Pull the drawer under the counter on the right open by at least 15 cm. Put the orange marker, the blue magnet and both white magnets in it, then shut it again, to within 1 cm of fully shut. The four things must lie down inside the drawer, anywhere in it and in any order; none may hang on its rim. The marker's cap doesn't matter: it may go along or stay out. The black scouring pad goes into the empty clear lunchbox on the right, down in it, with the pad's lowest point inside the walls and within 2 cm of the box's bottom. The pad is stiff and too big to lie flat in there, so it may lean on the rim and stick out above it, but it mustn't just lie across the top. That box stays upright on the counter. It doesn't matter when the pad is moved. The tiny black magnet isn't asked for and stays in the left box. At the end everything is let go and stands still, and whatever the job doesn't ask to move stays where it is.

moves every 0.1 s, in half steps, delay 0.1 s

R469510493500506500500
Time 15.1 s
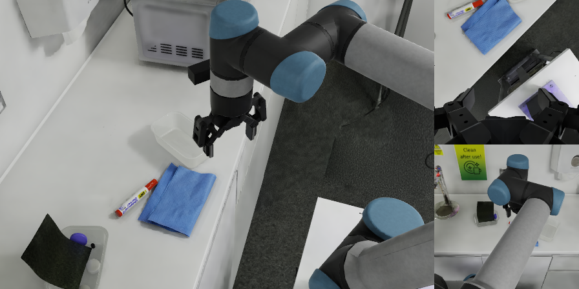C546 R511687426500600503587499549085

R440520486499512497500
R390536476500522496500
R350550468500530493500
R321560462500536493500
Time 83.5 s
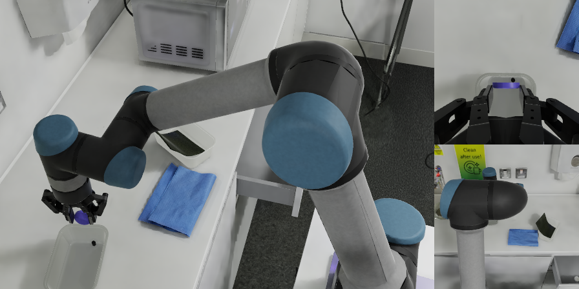C546 R433732422495599509600505495036

R640454642486506500490
R651476651486506500490
R655488655484508499490
R657494657484508499490
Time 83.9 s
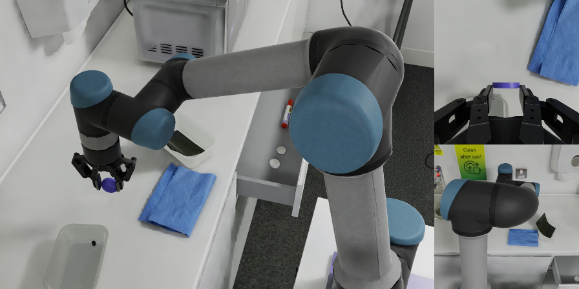C546 R449726439496600504600505492036

R659496658484508499490
R660498656484508499490
R660498656485506502490
R660500656485506502490
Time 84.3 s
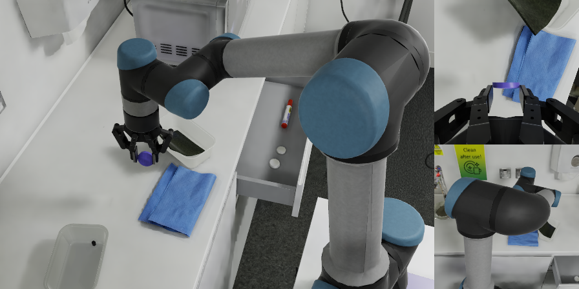C546 R468726459496600497599504489036

R660500656485506502490
R660500656483506501490
R660500656484508499490
R660500656484508499490
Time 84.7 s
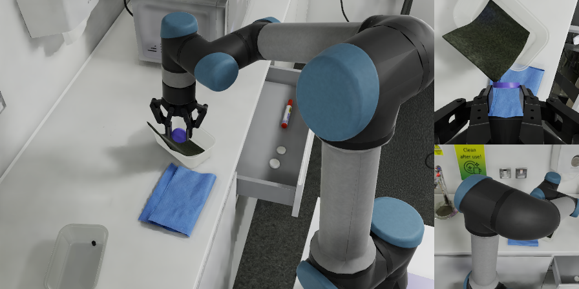C546 R487726478495599491599503486036

R659502658484508499490
R658506659483508501490
R656514658483508501490
R656522658485506502490
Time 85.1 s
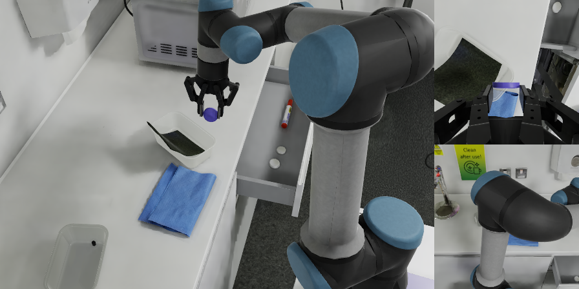C546 R506726497495599484598502482036

R656532658485506502490
R656540658485506502490
R655546655483508501490
R655550655483508501490
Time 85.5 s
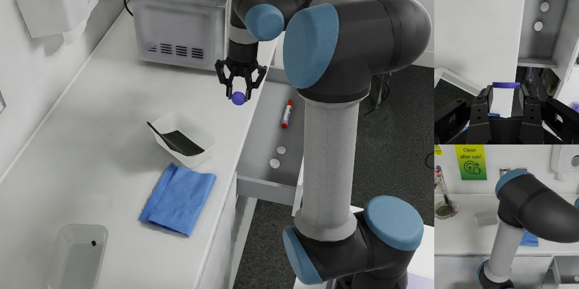C546 R524730516494597478598502479036

R655552655484508499490
R656556654484508499490
R649576647484508499490
R643596638483508501490
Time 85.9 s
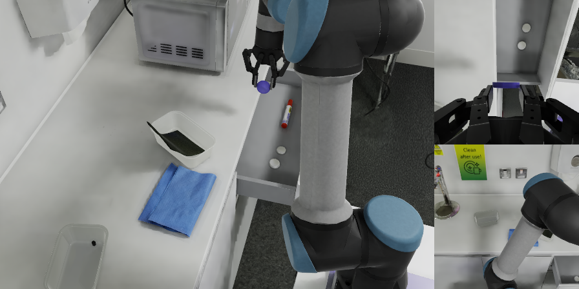C546 R542736535493596472597500476036

R616634612487506502490
R595664590490504501490
R563690558
R539708536
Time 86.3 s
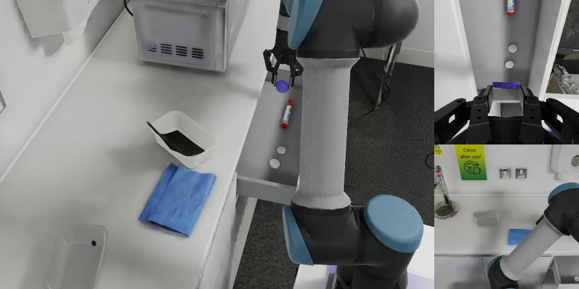C546 R556752548492594467596499473036

R523718519
R514722508
R509710501
R505696496
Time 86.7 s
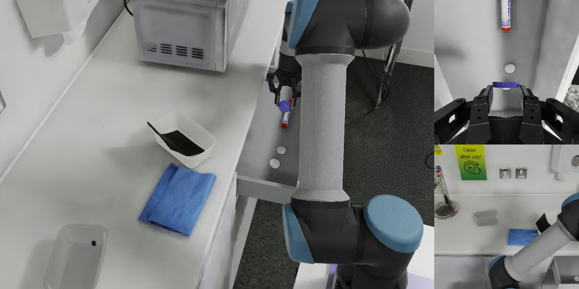C546 R558777551492594467596499473036

R503666495
R503642495
R501606494
R501576494
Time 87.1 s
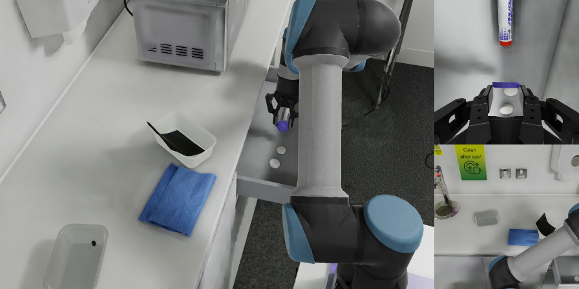C546 R559796550492594467596499473036

R502548497
R502528497
R503516499500500500514
R503510499500500500509
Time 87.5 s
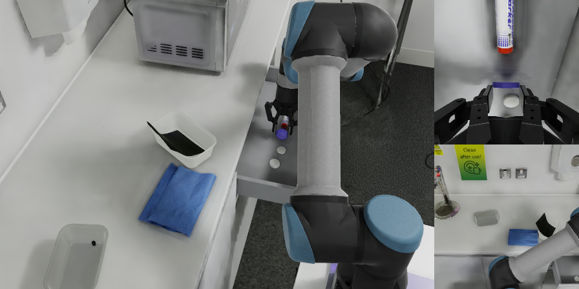C546 R559801550492594467596499473036

R503506499500500500509
R503506499500500500509
R501504498500498500506
R501504498
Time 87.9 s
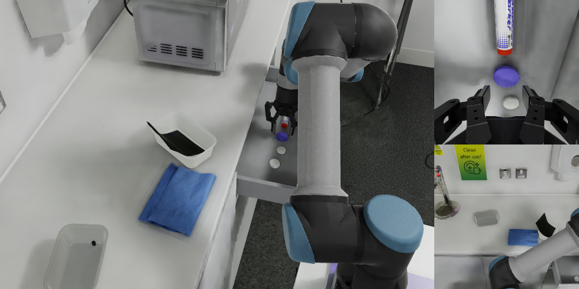C546 R559802550492594467596499473044

hold
hold
hold
hold
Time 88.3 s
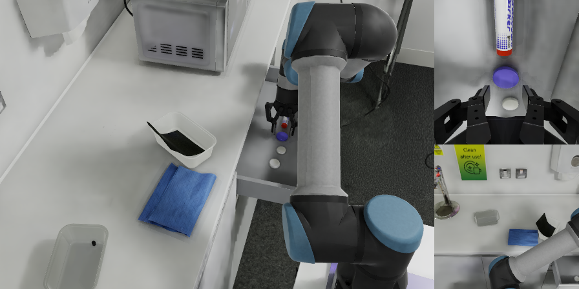C546 R559802550492594467597499474044

hold
R498456499
R498412499
R500356500
R499314502
R507288500
R515274498
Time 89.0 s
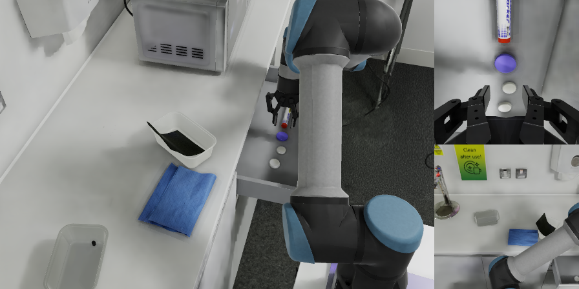C546 R559786550492594466597498474044

R554306489516506519486
R590342481531510538486
R635400469546514559470
R669446459558516574470
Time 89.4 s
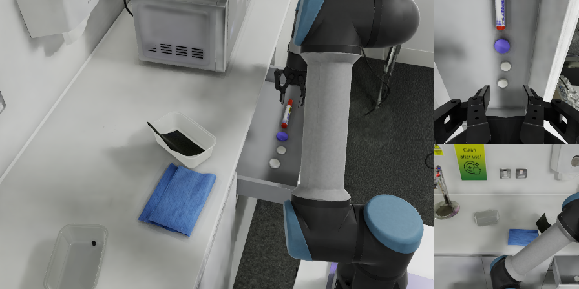C546 R566765548482595473595510472032

R678492456565518581468
R678522456568518584470
R634564466562516574483
R592598477556516565485
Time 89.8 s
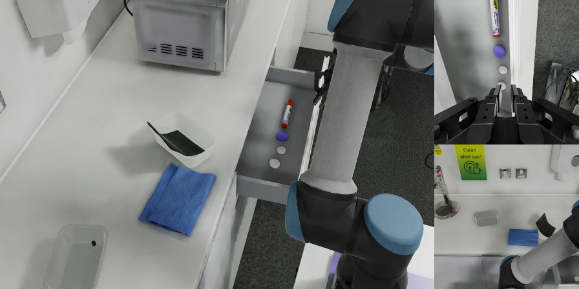C546 R587766543449586498583548473002

R547614492545514552500
R514622500536512544500
R487598506526508530500
R466572509516504519500
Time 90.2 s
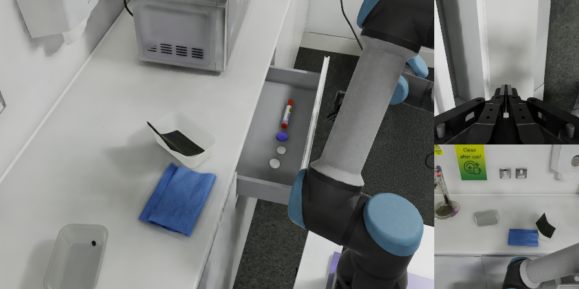C546 R592779542433572516569569479001

R460542511510502511499
R459522512504502505499
R460510511
R462504512
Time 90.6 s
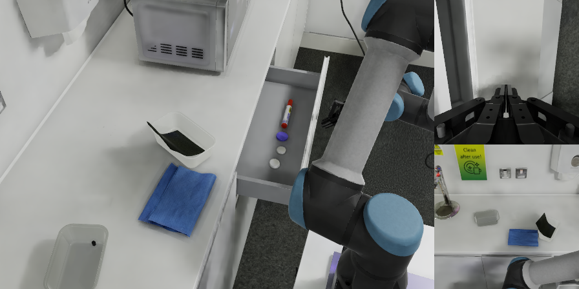C546 R588784543430568519566573481001

R458502511
R454500514
R437500518
R421500521
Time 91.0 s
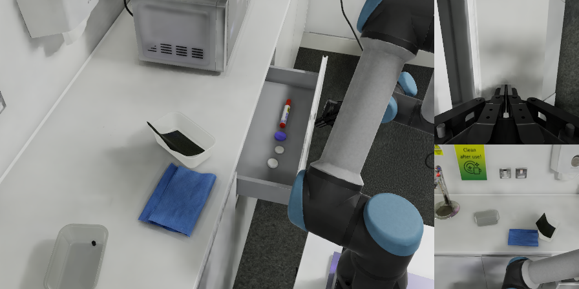C546 R583785544430569519566573481001

R400500528
R386498532
R375498535
R366498537
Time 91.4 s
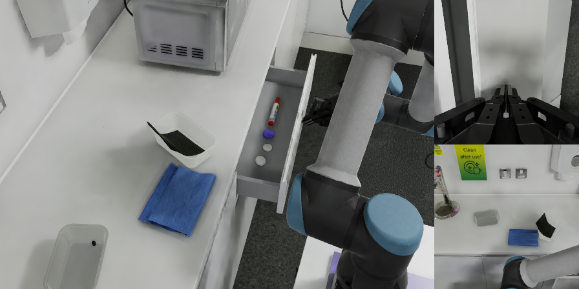C546 R572785547430569520566573481001

R365498539
R365498539
R377498534
R387498531
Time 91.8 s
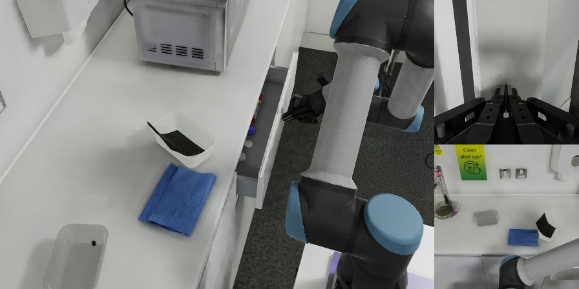C546 R556785552430569519566573481001

R409498526
R427498523
R444498517
R458498514
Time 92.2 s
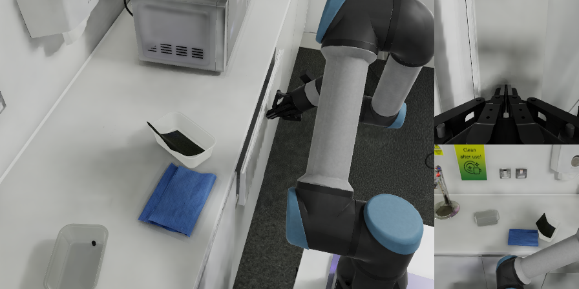C546 R546785554430569519566573481001

R472498511
R481498507
R489498507
R492498505
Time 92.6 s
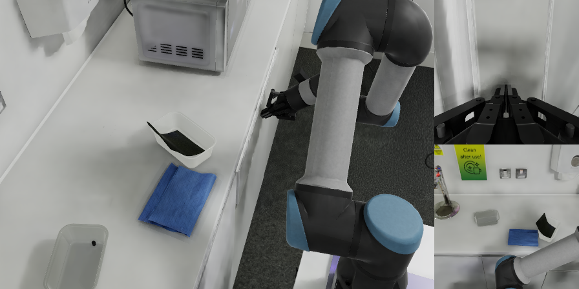C546 R543785555430568519566573481001

R495498504
R497496505
R498496503
R498496503
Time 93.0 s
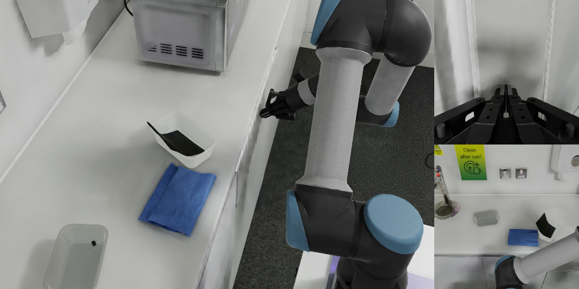C546 R542785555430568519566573481001

R518492497
R541488490
R564478484502500501514
R580468477
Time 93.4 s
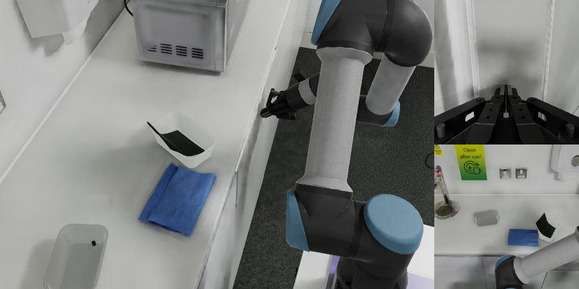C546 R544784555430568519566573481001

R589444475500500500540
R590424473500500500540
R584414475500500500540
R576408477500500500540
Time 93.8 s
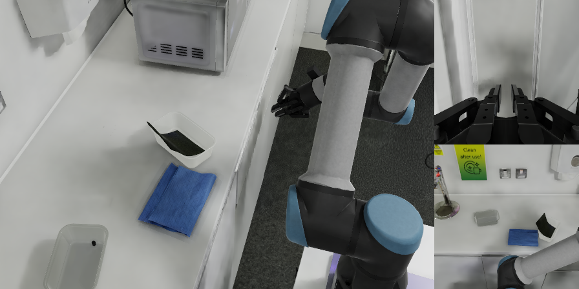C546 R554778553429568519565573481029

R559422480501500498540
R546436484501500498540
R529458487501500498534
R520474491500500500530
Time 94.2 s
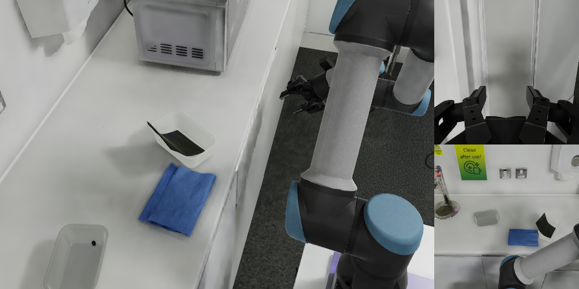C546 R561769551429568519566573481067

R511486493500500500518
R509492494500500500505
R506494494
R505496496
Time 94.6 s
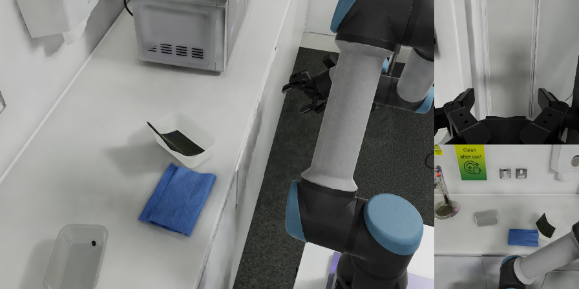C546 R562768550429568519566573481085

R503496495
hold
hold
hold
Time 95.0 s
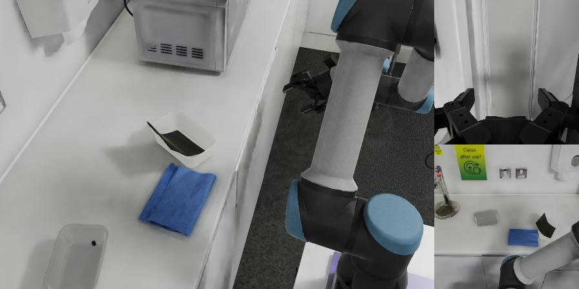C546 R562767550429568520566573481085

hold
hold
hold
hold
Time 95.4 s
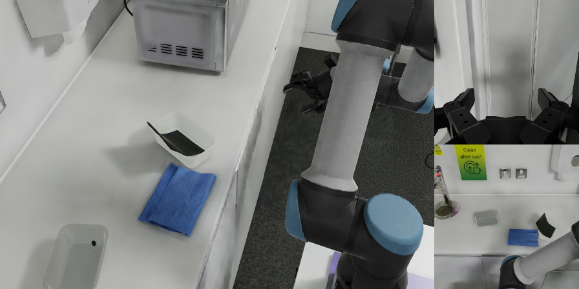C546 R563767550430568519566573481085

hold
hold
hold
hold
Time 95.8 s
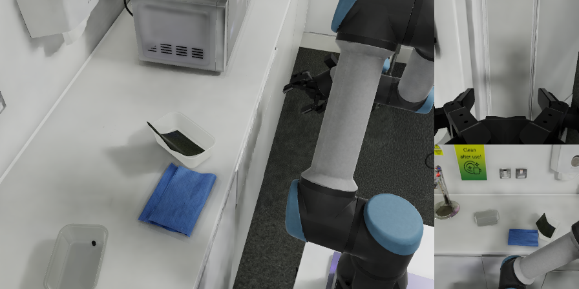C546 R563767550430568520566573481085

hold
hold
hold
hold
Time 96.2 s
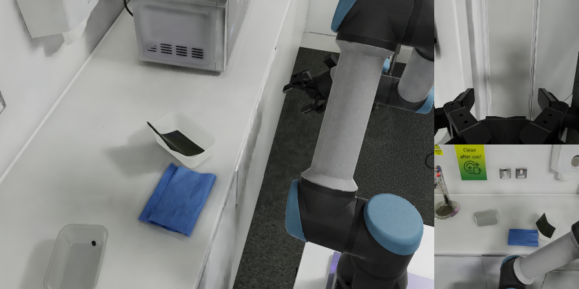C546 R562767550430568520566573481085

done
